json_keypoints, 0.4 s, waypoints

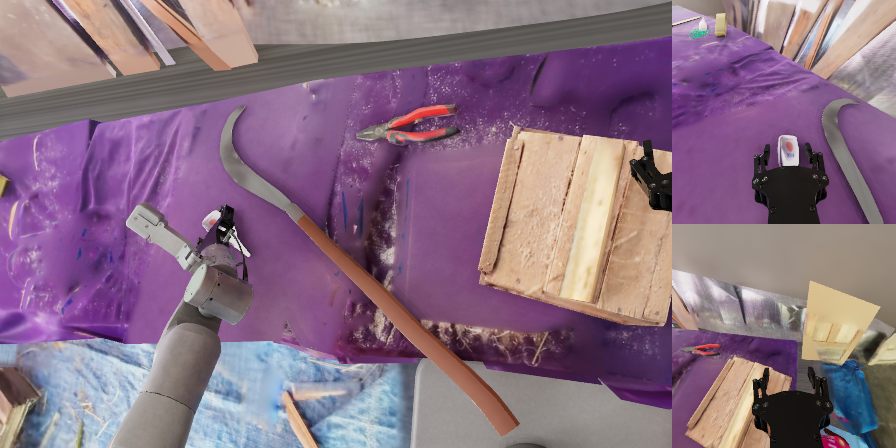R 472 -223 216, 82 11 -57, 14 -99 0, 70. L 414 517 36, 46 64 -61, 81 -59 0, 66. Camera 302 -195 849, 13 49 -86, 8 -87 -48
{"right": {"points": [373.7, -236.5, 284.3, 465.5, -178.6, 216.1, 477.8, -267.7, 216.4]}, "left": {"points": [358.2, 440.2, 109.0, 448.8, 492.1, 35.7, 378.7, 542.7, 35.8]}}

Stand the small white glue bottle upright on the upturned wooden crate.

{"left": {"points": [361.4, 441.6, 92.0, 432.8, 506.5, 18.0, 399.8, 530.3, 18.1]}}
